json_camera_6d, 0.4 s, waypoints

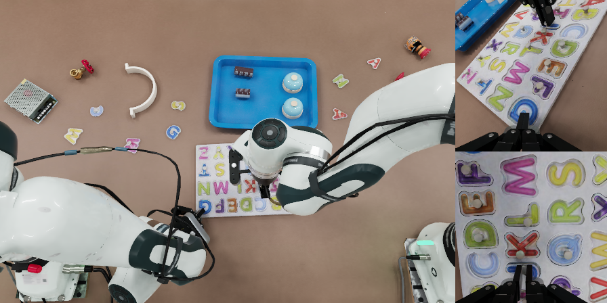R 101 92 1051, 4 36 93, -3 -93 36, 8. L -78 175 1028, 39 -33 86, 57 82 6, 0. Camera 1043, -3 -35 -93
{"right": {"position": [0.101, 0.092, 1.051], "rotation": [-0.999, 0.045, 0.022, -0.034, -0.933, 0.358], "gripper": 0.008}, "left": {"position": [-0.078, 0.175, 1.028], "rotation": [0.726, -0.466, -0.506, 0.569, 0.820, 0.062], "gripper": 0.000}}

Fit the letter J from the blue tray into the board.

{"right": {"position": [0.098, 0.092, 1.058], "rotation": [-0.999, 0.040, 0.018, -0.031, -0.934, 0.356], "gripper": 0.000}, "left": {"position": [-0.083, 0.182, 1.040], "rotation": [0.732, -0.471, -0.491, 0.569, 0.820, 0.062], "gripper": 0.000}}
